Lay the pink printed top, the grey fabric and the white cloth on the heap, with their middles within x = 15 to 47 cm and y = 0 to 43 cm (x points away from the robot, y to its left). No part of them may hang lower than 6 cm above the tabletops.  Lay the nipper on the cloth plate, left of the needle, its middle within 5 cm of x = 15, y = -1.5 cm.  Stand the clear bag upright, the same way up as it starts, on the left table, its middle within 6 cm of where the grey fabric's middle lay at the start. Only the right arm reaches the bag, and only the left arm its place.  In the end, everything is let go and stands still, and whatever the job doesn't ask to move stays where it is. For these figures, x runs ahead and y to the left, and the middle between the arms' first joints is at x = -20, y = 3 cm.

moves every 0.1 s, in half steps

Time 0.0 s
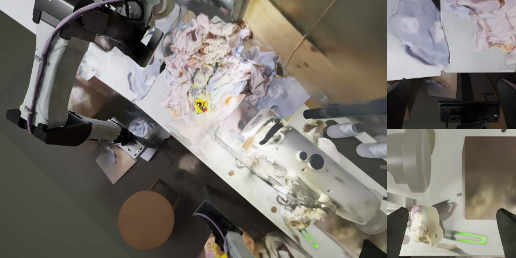C582 R630629185555555563576500435087 L464629329530588537575502434087

R486526497503494493500 L506514485500510500500
R475552492506486485500 L512528470501522503500
R465560495506480479500 L514532460501528503500
R469536496508476462494 L518522453507536498500
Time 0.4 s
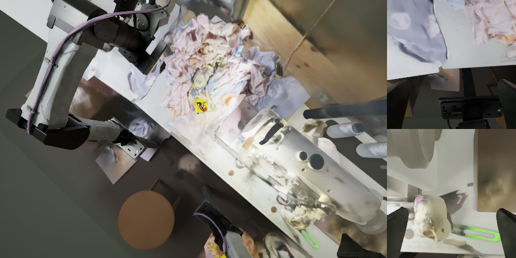C582 R625644184550556566577505437086 L465636325529591531570503428087

R471520502508472452494 L518516453510538495500
R474514507508470452500 L519516456509538495500
R476520512505470459500 L522520455509540495500
R475528520504472467500 L525526454507542494500
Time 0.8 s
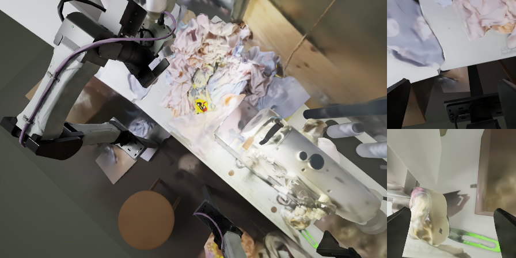C582 R619654183549549572583498445082 L467642318533590527556504417087

R475522520504476474500 L521522457507538494500
R471526525504478480500 L524522456507538494500
R470528527501480486500 L525524454507540494500
R472524528500482489500 L521522457504538495500
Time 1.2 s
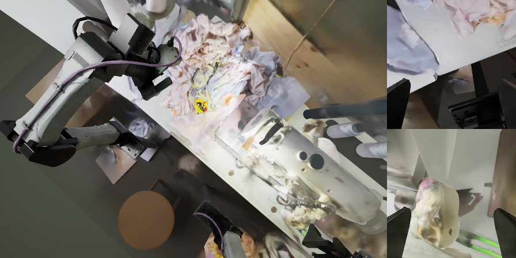C582 R615664185544548576588497452082 L470649311536591521540505409087

R470530531501482492500 L521524457504538495500
R470538533502482494500 L524526456507540494500
R472534534504484495500 L521522457505536493500
R474532533517494494500 L524526456505540493500
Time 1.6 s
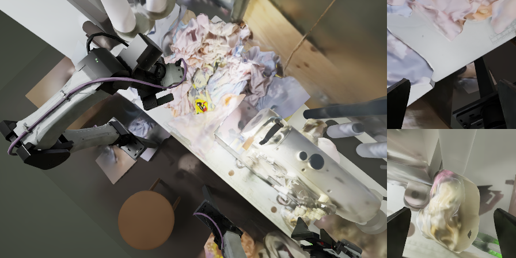C582 R610672188538549578590499457082 L472655305539591515524505403087

R476534529530502495500 L526530455505544493500
R482518525528502494500 L531542443507550498500
R499486519521500489500 L533546442509550499500
R513464510515500484500 L535548445517546500491
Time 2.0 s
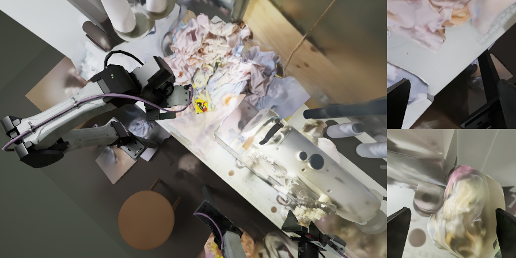C582 R606680191538544581590504456082 L476662297539592506503506400087

R506468507513500490500 L534550453525540501491
R502472507512500492500 L524530473524526499494
R497474507511500494500 L526528482529522498493
R497478507509500495500 L531534482532522500493
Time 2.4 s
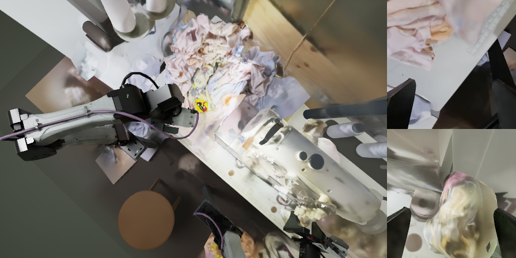C582 R608677192540540582590501456082 L481672287537593506479515403075

R495484507505500498500 L523526485526518499500
R497492503 L526532484525516501493
L531540486529516503493
L524536488524514505500
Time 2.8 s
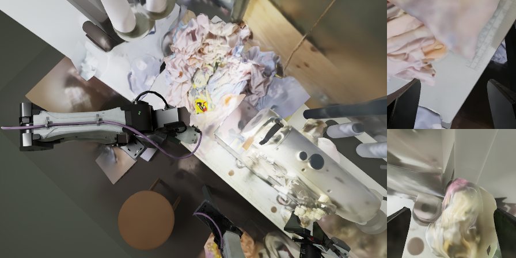C582 R607675192541538583590501456082 L484679282536593511464525410066

R498504499 L522536487522514504493
L524528492523512501493
L525532486523514501500
L516524493519510501500
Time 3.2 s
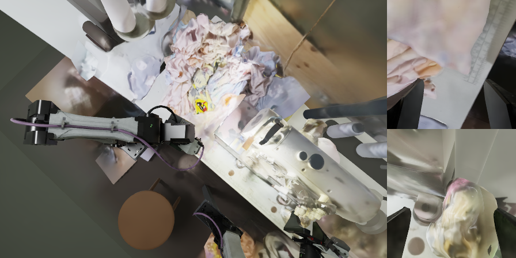C582 R607675192541538583590501456082 L487685278534593516454531417060

L515516500517506500493
L515512500515506500493
L512516496514508501500
L508516497514508503500
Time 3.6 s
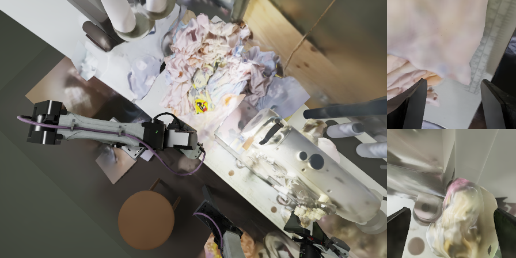C582 R607675192541538583590501456082 L490688277535592519451535420053

L507514498512506503500
L506512500512506503500
L504512500512506503500
L504512500514508503500
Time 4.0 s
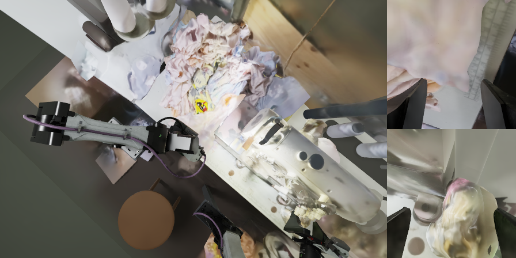C582 R607675192541538583590501456082 L491691275534592521448537423053

L502508501512506503500
L500504504510504502500
L497498507508502501500
L497498507508502501500
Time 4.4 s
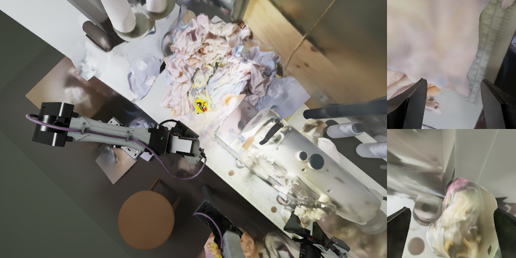C582 R607675192541538583590501456082 L492691275535591522447538424053

L494500509507502503500
L495500507507502503500
L495500507506502502500
L496500505
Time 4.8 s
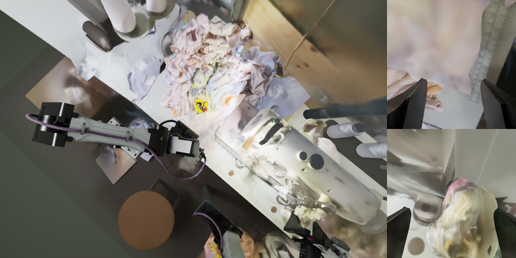C582 R607675192541538583590501456082 L492691275535591524446540426053

L497500503
hold
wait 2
L498506499
L498512499
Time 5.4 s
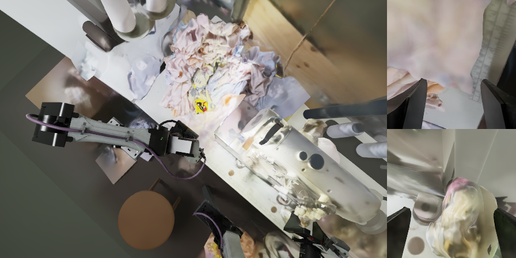C582 R607676192541538583590501456082 L491692276534591525446540426053

L498518499
L501520498
L505518498
L508516497
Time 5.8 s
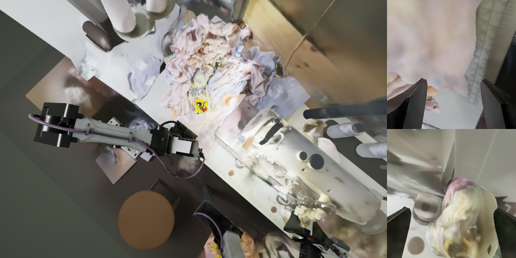C582 R607676192541538583590501456082 L490695276532591525445540426053

L508516497
L508518497
L510518497
L510516497
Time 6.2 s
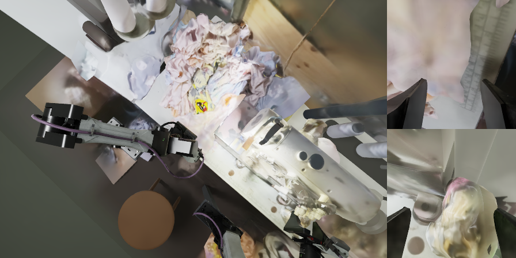C582 R607676192541538583590501456082 L490697276532591525445539427053

L510516497
L510516497
L510518497
L510518497
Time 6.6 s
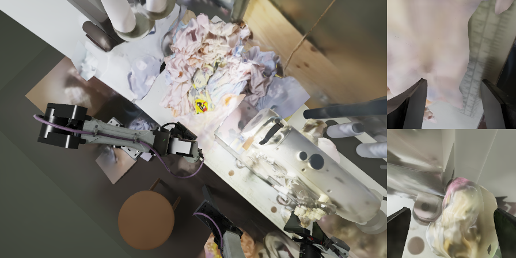C582 R607676192541538583590501456082 L490699276533591525445541427053

L506524496
L500500500500500500500
L500500500
hold
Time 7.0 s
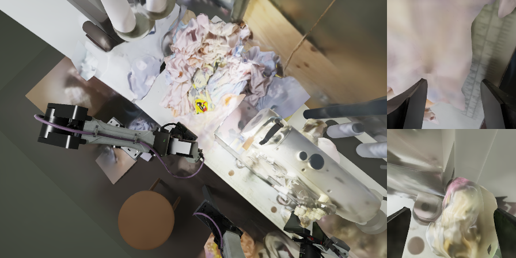C582 R607676192541538583590501456082 L491699276534590526445542428053

hold
L498514499500500500494
L498526499500500500494
L500524500500500500460
L500522500498498499460
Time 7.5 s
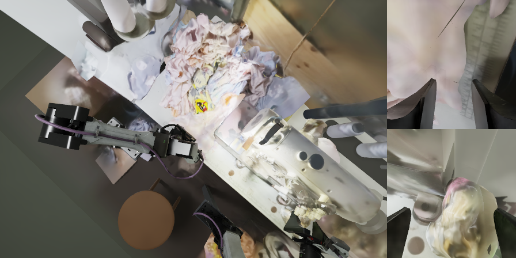C582 R607676192541538583590501456082 L490700275534591526443541429025

L501520503498498499467
L509512510500494496486
L510512513500494496490
L510510513500494496490
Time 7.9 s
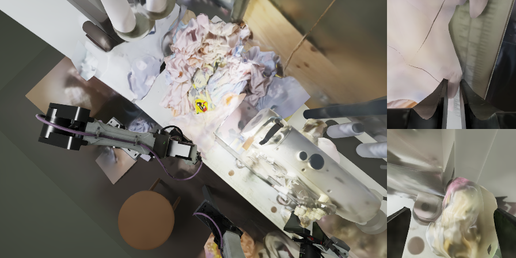C582 R607676192541538583590501456082 L489701274533591525442540429011

L511510511500494496490
L511486511500494494490
L511462511500494494490
L509424514506494490490
L512386518513494484490
L513358520519494479491
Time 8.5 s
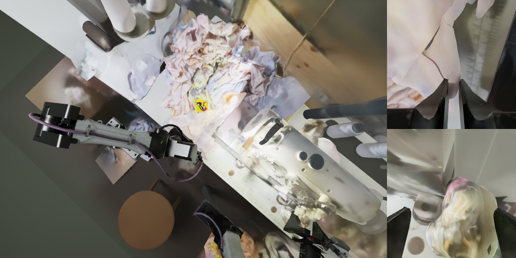C582 R607676192541538583590501456082 L491692275536589527443543430009

L506352522523492479492
L498358523524492482492
L493360523524492484493
L490396520518492488493
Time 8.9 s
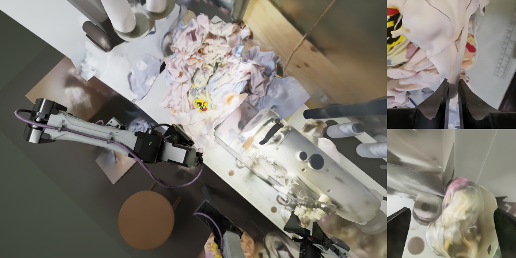C582 R607676192541538583590501456082 L493673276543583536447555436009

L492434516511492489493
L489466513507492494493
L493476508502492494493
L496476505501492492493
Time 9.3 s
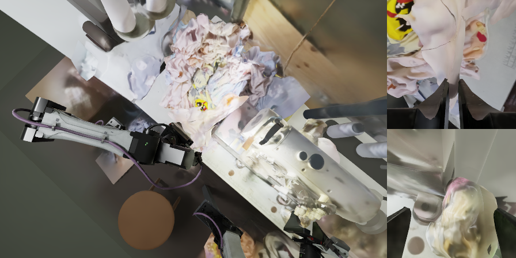C582 R607676192541538583590501456082 L491670278543581539447558438009

L500476504499494491493
L503476503499494491493
L504480501498496493493
L502490501
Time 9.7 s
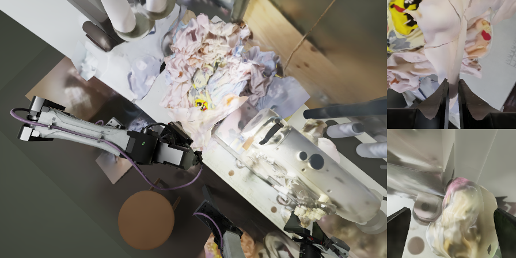C582 R607676192541538583590501456082 L491667278544580541450560437009

hold
hold
hold
R501508503 L505472510504500495493
R502514505 L509444521510500491493
